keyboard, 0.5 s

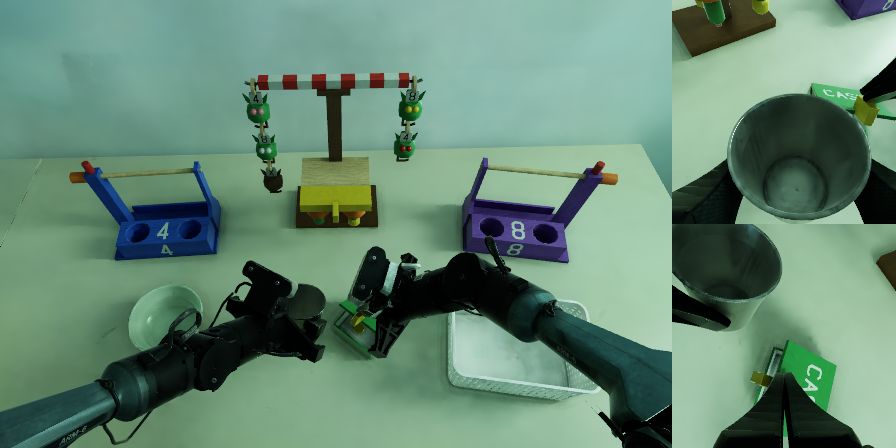R 36 654 282, -55 81 20, 36 1 93, 0. L -69 651 269, 45 72 53, 83 -13 -54, 71. Camera 766, -1 83 56, 100 2 0

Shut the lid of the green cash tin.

R> a13 f26 s15 k1 l2 L> a35 r5 w10 i12 q1 l1 x19
